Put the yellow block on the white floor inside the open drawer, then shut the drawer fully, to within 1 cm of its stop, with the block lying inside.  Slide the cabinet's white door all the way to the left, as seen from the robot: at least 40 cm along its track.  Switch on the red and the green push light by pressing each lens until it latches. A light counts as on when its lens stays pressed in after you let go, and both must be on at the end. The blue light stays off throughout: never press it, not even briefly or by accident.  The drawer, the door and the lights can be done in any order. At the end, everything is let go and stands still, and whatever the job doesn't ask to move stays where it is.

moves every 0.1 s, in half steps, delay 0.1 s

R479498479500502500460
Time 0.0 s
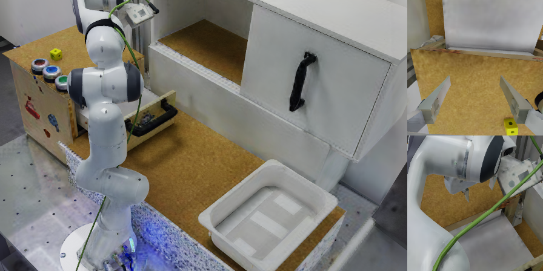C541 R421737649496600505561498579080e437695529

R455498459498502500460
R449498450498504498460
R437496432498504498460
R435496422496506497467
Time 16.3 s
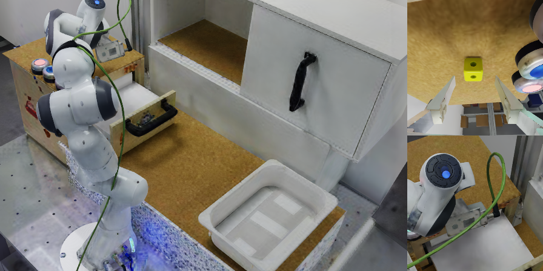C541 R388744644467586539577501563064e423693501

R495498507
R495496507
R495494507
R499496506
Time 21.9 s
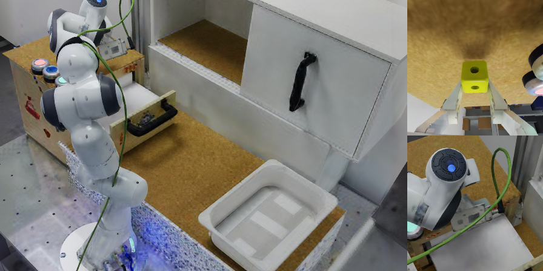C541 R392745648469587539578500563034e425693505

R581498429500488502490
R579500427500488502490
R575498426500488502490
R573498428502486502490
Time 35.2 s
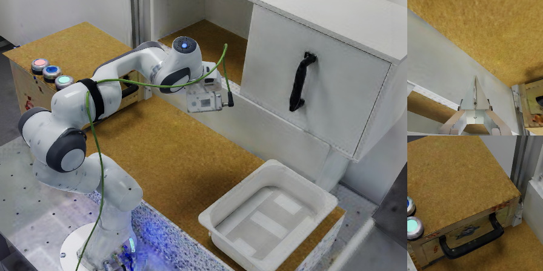C541 R506748585515590542599484499000e409703477

R584444462518536501500
R584444462518536503500
R586444462518536503500
R590444465518536503500
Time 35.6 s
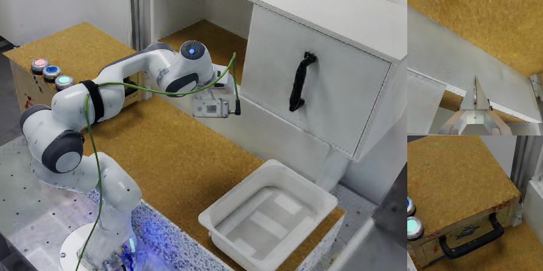C541 R518742579522585547597485483000e409703478

R592444465518536503500
R594446465518534503500
R594446465516534502500
R594446463516534502500
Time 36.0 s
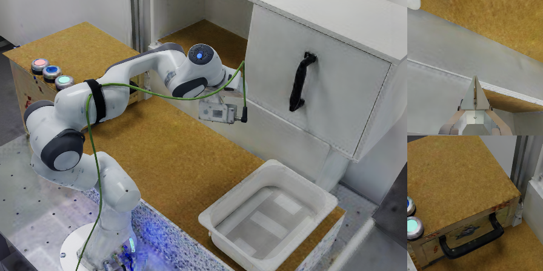C541 R530736574529581551594488467000e410702481

R594444463518536505500
R594444465518536505500
R594444463518534503500
R596446463518534503500
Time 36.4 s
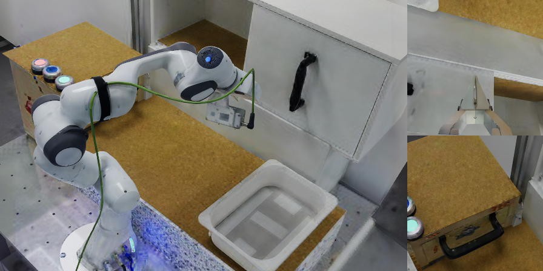C541 R542730568536577553587492452000e413700484

R594446463518534503500
R597452461514530504500
R599458460512524504500
R601464458510520503500
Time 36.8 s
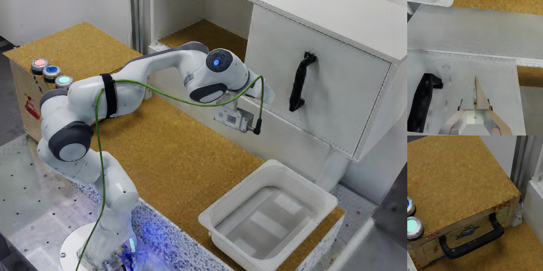C541 R554724562543573554580497440000e417697487

R603472456506516501500
R603480456504510501500
R603484456
R605484457
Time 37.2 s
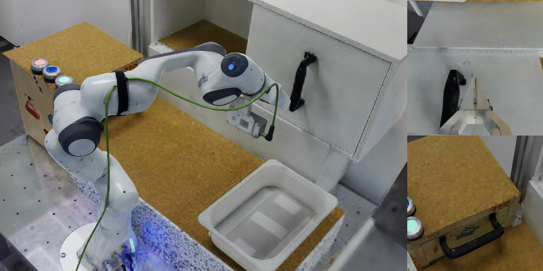C541 R567722555546571553575500434000e425695490

R605484459
R601484462
R601486470
R602484478
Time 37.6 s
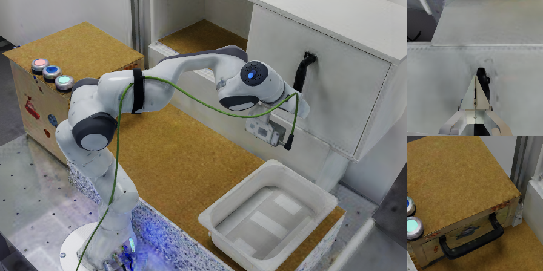C541 R581723548548570553574500433000e435693494

R600484506
R596484532
R572484559
R548486574
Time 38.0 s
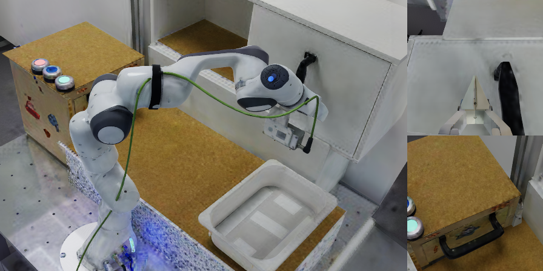C541 R594723548548570553574500433000e445692500

R512484570
R487482561
R461478557
R442478554
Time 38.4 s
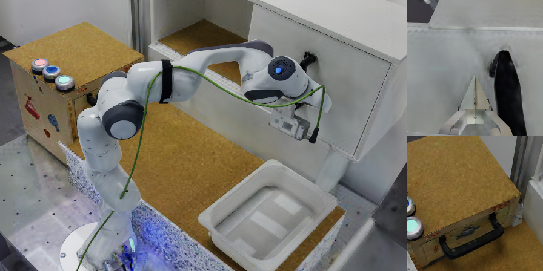C541 R597723558546571553576500435000e450693504

R446482539
R431486547
R419488555
R410492564
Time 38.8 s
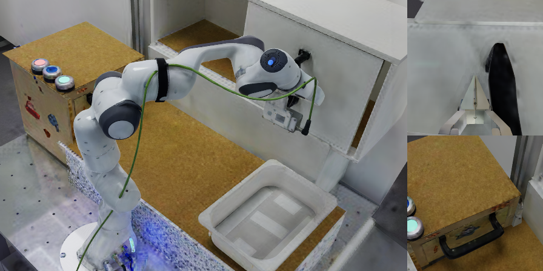C541 R592721564546571553576500434000e447692503

R401492570
R397492572
R397492570
R399492568
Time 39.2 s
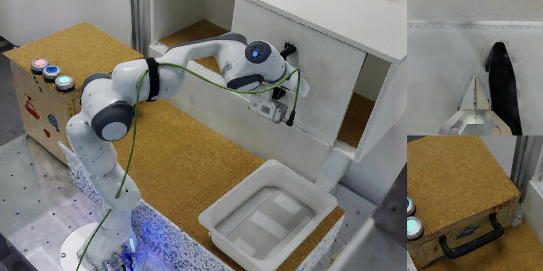C541 R581721574546571553576500435000e441692501

R401492567
R404492565
R404492565
R404492563
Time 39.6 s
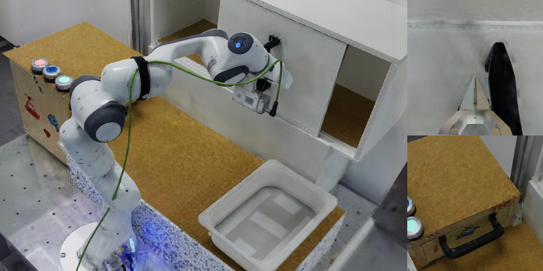C541 R569721584545571553576500435000e435692499

R406492561
R406492561
R407492559
R408494559
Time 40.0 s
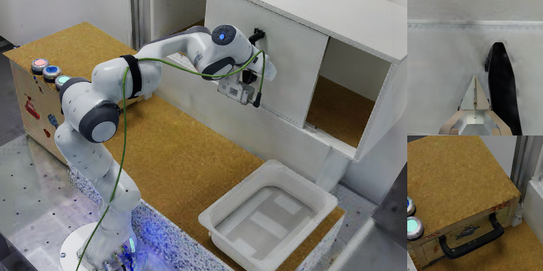C541 R557720595545571554576501435000e430693497

R408494559
R411494558
R413494558
R413496558
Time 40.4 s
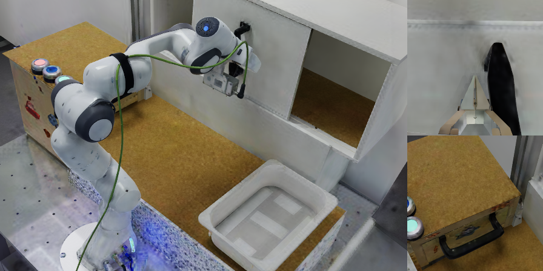C541 R545720604545571554576501436000e426693497

R415496558498506498500
R417496557498506498500
R417496557498506498500
R419496557498506498500
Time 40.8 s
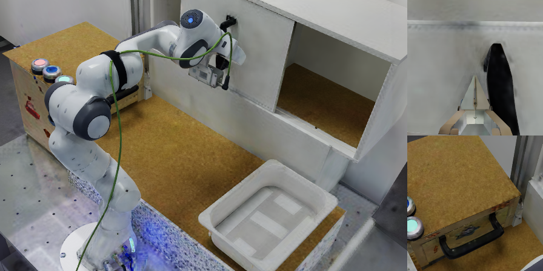C541 R533720614544572554577501436000e423694497

R421496555499506496500
R423496556499506496500
R423496556499506496500
R425494556499506496500
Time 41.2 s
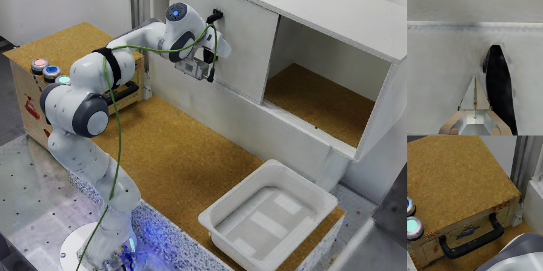C541 R522720624544572554577501436000e420694498

R431494555498506498500
R440492552498506498500
R451488545498508498500
R469488532498508498500
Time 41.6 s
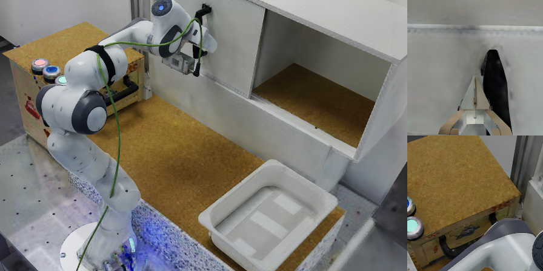C541 R510720632544571554577501436000e418695499

R478488527498506498500
R482488524498506498500
R489490521498506498500
R487490522498506498500
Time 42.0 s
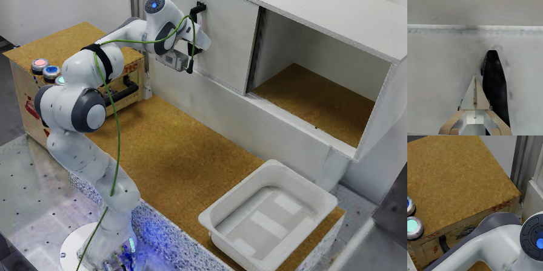C541 R506720635545571554577501436000e417695500

R487490522498506498500
R482490526
R478490527
R473490532
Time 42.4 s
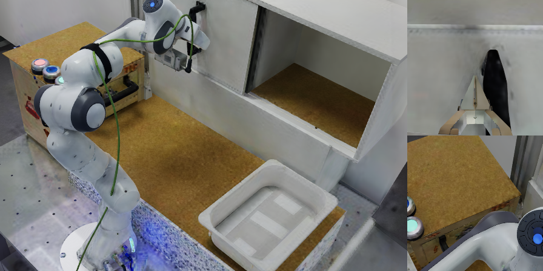C541 R506720636546571553575500434000e417695501

R469490536
R469490536
R469490536
R469490536
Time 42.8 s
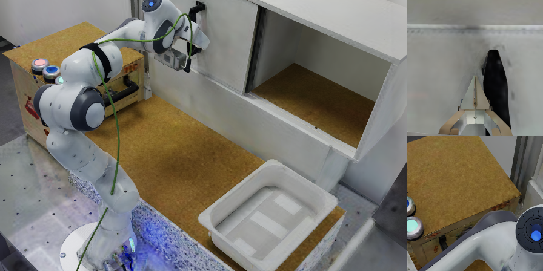C541 R506720635547571552575499433000e416695501

R469490536
R469490536
R469490536
R469490536
R469490536
R482482510
R496476485
R502474474
R497460451
R490450430
R470428413498498502540
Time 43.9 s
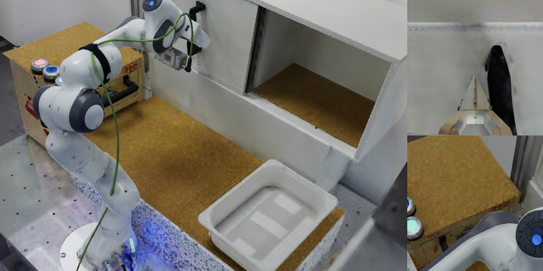C541 R507717633547570553575500433000e416695499

R454410400498498502540
R453420418498498502540
R460438440498498502540
R475466466498498502535
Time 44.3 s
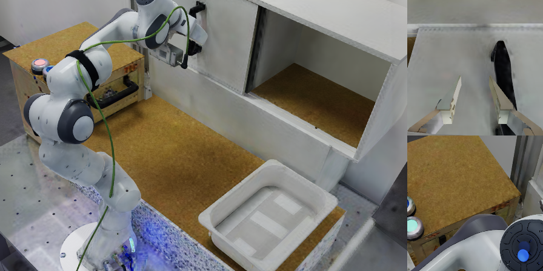C541 R503706621547570553575500433053e411698492

R488488484496500501519
R497498495496500501505
hold
hold
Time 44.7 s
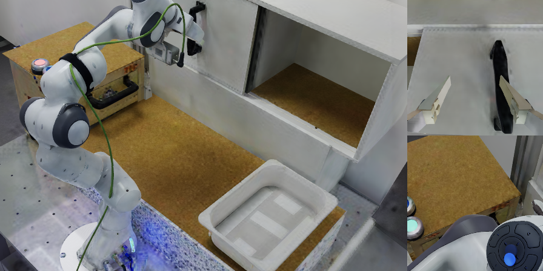C541 R501703618547570553575500433079e409699490

hold
R498498498
R498496498
R500494498
R500494500
R502496500
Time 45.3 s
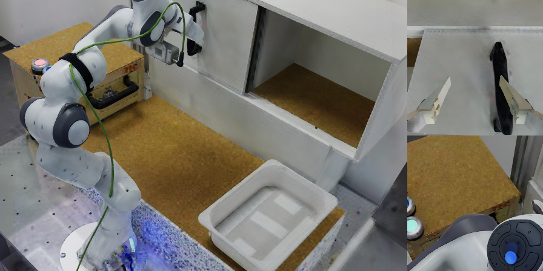C541 R500703618547571553575500434079e409699490

hold
hold
hold
hold
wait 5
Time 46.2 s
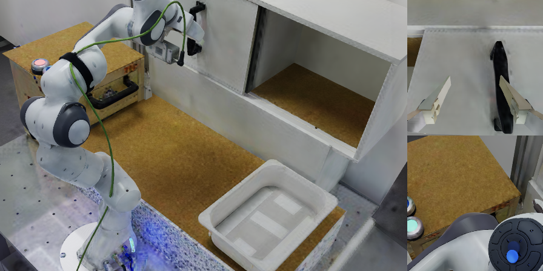C541 R501703618547571552575500433079e409699491

hold
hold
hold
hold
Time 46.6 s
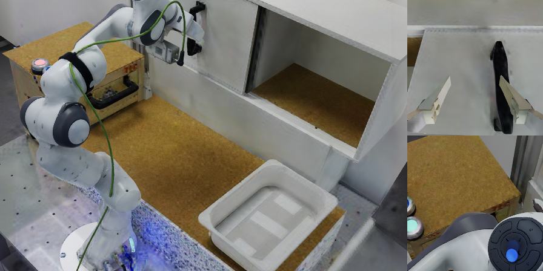C541 R501703618547571552575499433079e409699491

hold
hold
hold
hold
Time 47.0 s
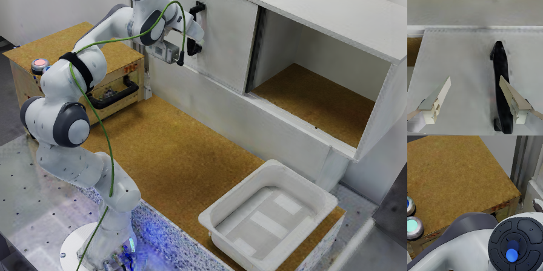C541 R501703618547571552575499433079e409699491

hold
hold
hold
hold
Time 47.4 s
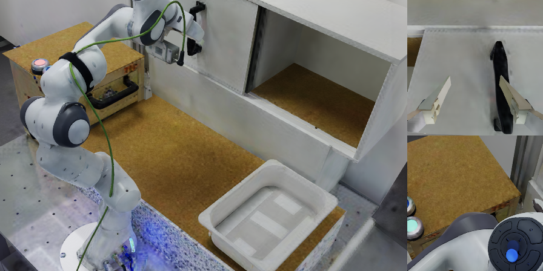C541 R501703618547571552575499433079e409699491

done
